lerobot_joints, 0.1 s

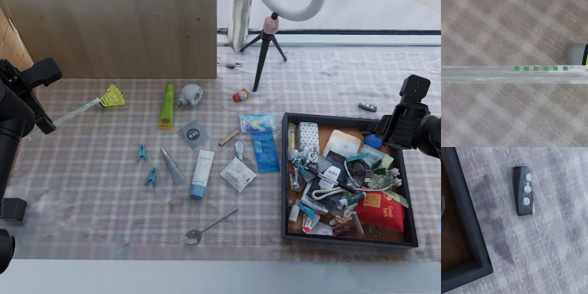R joints -46 -50 33 -66 -101 56 -48, 575 -469 33, 37 -16 -92, -39 -92 1, 56. L joints -60 39 -39 -55 -41 40 -89, 582 456 80, 11 8 -99, -80 -58 -13, 12. Camera 155 3 863, 42 -2 -91, -1 -100 2
{"right_j1.pos": -45.7, "right_j2.pos": -50.3, "right_j3.pos": 32.9, "right_j4.pos": -66.1, "right_j5.pos": -100.5, "right_j6.pos": 55.8, "right_j7.pos": -48.1, "right_grip.pos": 52, "left_j1.pos": -59.9, "left_j2.pos": 39.0, "left_j3.pos": -38.8, "left_j4.pos": -55.2, "left_j5.pos": -41.0, "left_j6.pos": 39.6, "left_j7.pos": -89.2, "left_grip.pos": 11}

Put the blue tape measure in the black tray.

{"right_j1.pos": -46.4, "right_j2.pos": -50.5, "right_j3.pos": 32.1, "right_j4.pos": -67.0, "right_j5.pos": -102.2, "right_j6.pos": 57.0, "right_j7.pos": -49.8, "right_grip.pos": 52, "left_j1.pos": -59.9, "left_j2.pos": 39.0, "left_j3.pos": -38.8, "left_j4.pos": -55.2, "left_j5.pos": -41.0, "left_j6.pos": 39.6, "left_j7.pos": -89.2, "left_grip.pos": 0}
